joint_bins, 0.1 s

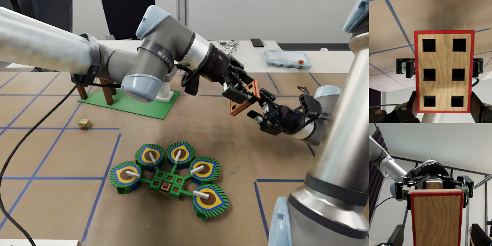R joints 63 -52 110 -9 -38 127, 412 -201 243, 2 88 47, 98 -11 17, 85. L joints -118 -105 -109 -21 44 238, 406 -204 280, 1 -83 -56, 98 -10 17, 64. Camera -67 -31 587, 74 2 -67, 2 -100 -1

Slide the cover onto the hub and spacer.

128 128 128 129 128 128 249 128 128 128 128 128 128 69
